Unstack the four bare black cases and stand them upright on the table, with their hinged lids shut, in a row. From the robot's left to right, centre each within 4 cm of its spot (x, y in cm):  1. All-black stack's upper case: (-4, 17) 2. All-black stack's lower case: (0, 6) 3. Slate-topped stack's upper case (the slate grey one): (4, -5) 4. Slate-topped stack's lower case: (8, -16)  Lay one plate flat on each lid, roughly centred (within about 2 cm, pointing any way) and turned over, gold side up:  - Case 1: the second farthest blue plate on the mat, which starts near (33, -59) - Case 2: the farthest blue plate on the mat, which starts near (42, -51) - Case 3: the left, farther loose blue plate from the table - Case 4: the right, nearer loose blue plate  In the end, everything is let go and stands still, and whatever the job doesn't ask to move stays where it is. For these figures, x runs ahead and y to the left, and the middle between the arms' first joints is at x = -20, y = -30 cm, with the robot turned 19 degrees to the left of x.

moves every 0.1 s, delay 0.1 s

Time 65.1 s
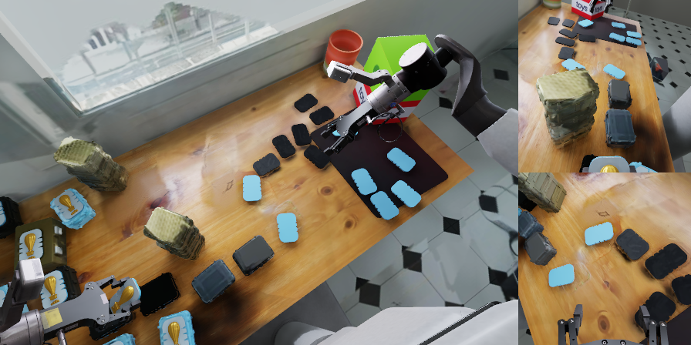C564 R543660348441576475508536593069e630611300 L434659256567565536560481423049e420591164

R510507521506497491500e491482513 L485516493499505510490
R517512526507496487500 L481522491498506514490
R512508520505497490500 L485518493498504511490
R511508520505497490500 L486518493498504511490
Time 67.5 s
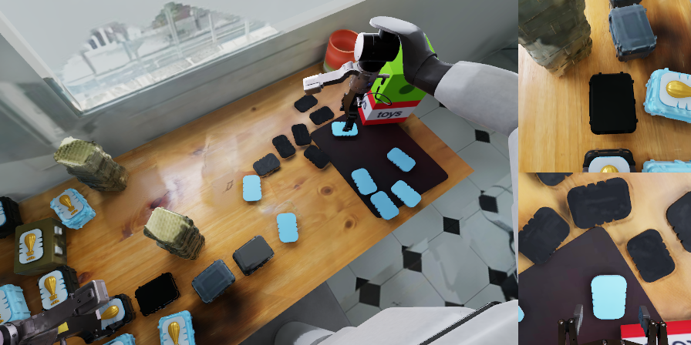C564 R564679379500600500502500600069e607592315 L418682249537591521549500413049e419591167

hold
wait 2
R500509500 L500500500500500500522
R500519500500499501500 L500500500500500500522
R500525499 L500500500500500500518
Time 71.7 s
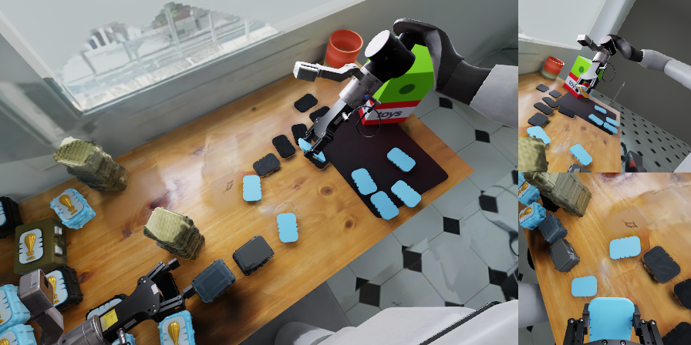C564 R526651336443572460497548588049e620587310 L466638265580509559555448435070e424592157

R487486483496501506490 L512495505501498494500
R488486483495501506490 L512495506501498494500
R484482480494501508490 L513493510501498491500
R482479477493501509490 L517493510501498490500
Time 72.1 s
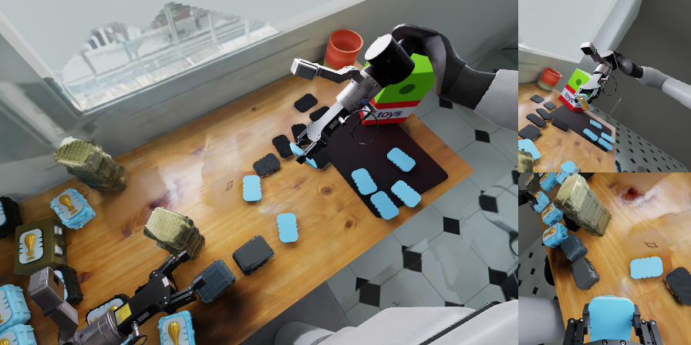C564 R520644329436562455493554584049e623588309 L471636268578500563551443436070e422592160

R488485484495501506490 L512495506500499494500
R488486484496501506490 L512495506500499494500
R484480480494501508490 L512493511501497492500
R482478476493501509490 L515494511501498490500
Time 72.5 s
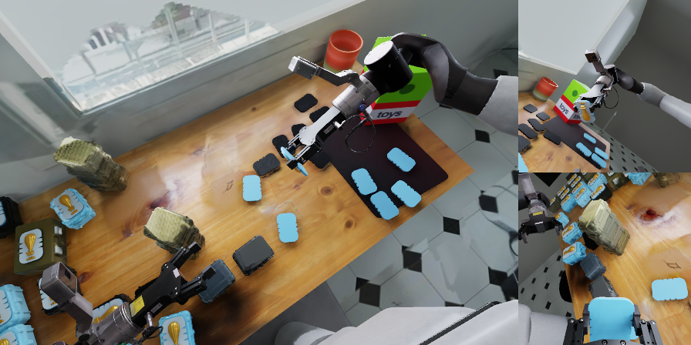C564 R512635320428549451488560579049e624590308 L476633273575490566547438437070e420593166

R488486484496501506490 L511496507501499493500
R488488484496500506490 L512497507501499494500e497508510
R482483480494501508490 L512494512501497492500e496510513
R479481476492501509490 L515494512501497490500
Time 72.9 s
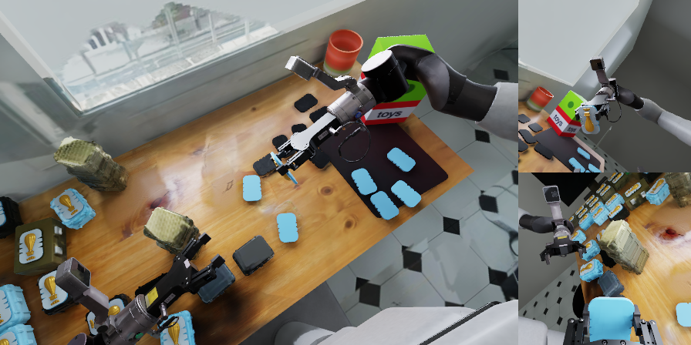C564 R506629313422537450483564575049e625591307 L480631277570481568543435438070e418595171

R486488482495500506490e500510500 L511495508501499493500
R485490482495500506490e499512500 L511496508501499493500
R482488480494501508490 L510494511501498492500
R482489479494501507490 L511496510501498493500
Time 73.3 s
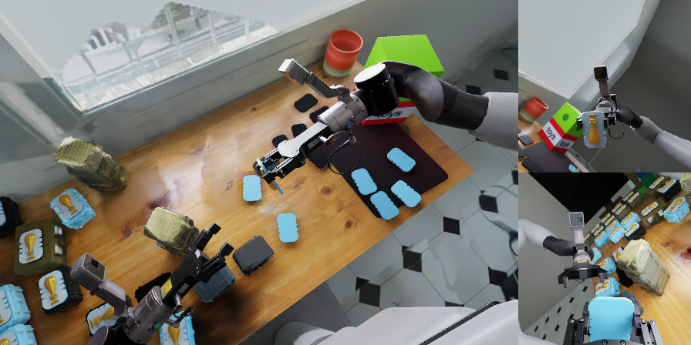C564 R498623305418524448476568569049e624594307 L484629281566472570537431438070e416598178

R486491483495501505490 L509496508501498494500
R491493489496500504490 L506497505500500496500
R492496491497500503490 L505496504500500497500
R491497492497500503490 L504496505501499497500
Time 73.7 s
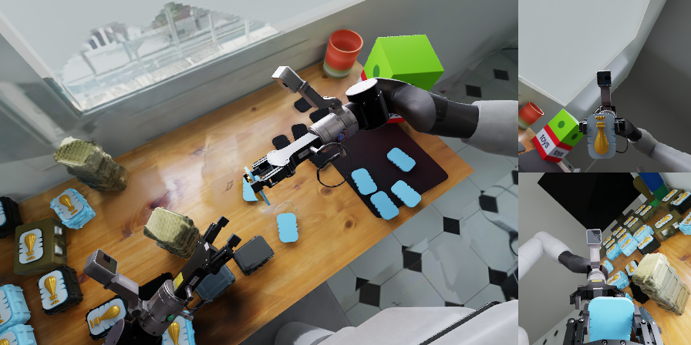C564 R494620300416516448473570566049e623597308 L486629284563468571535430438070e416600182

R492497492497500503490 L504496504501499497500
R494497494498500503490 L504497503501500497500
R495498494 L503497503501500497500
R494498494498500502490 L503498503
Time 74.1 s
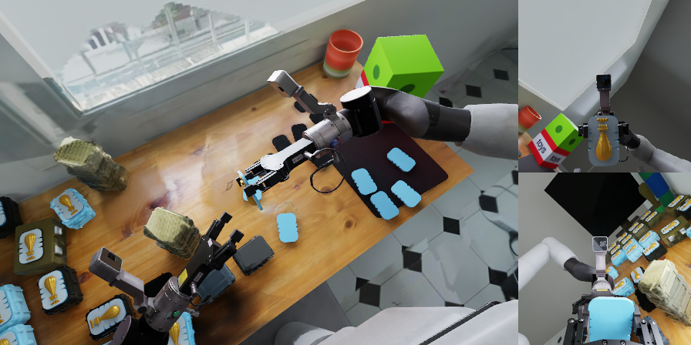C564 R491619298416512448470571564049e622598309 L488628286561465571532429438070e416602185

R494497495498500502490 L502498503500499498500
R495498495498500502490 L501497503
R497498496 L502497502
R499499498 L501497501
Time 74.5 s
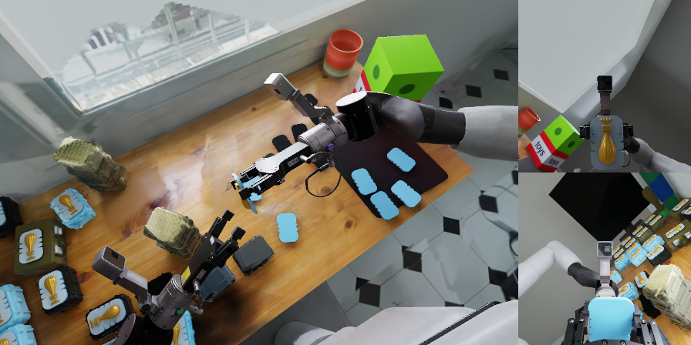C564 R489619296415509448469572562049e621599309 L488628287559464572532428438070e416602186

R499499499 L501498500
L500498500
L500498500
L500498500
L500498500
L500498500
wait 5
L505497506
L508494511500500499500
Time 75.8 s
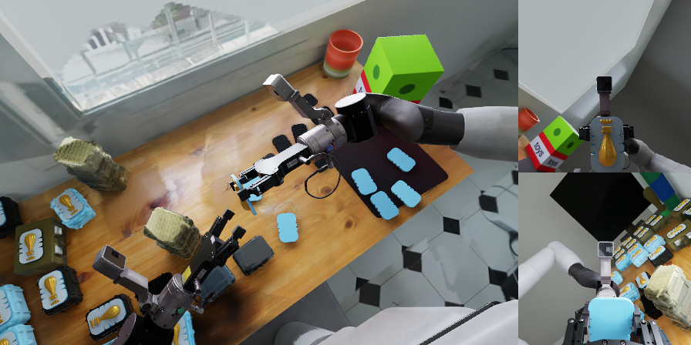C564 R489618296415508448469572562049e620599309 L489627288559464572532428438070e415603187

L509493511
L507495509
L505497506
L504498505
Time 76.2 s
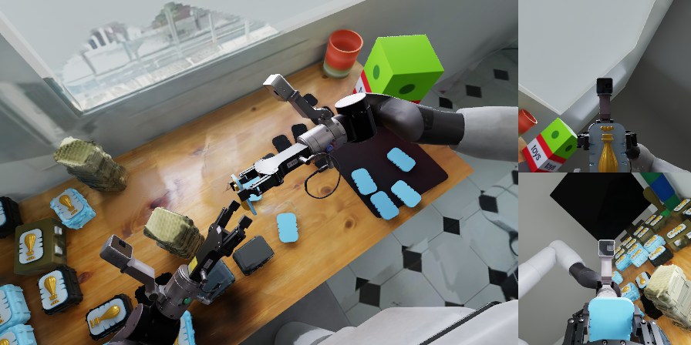C564 R489618296415508448469572562049e620599309 L491625291559463572531428438070e415603190

L504498505
L504497506
L505497506
L505497506
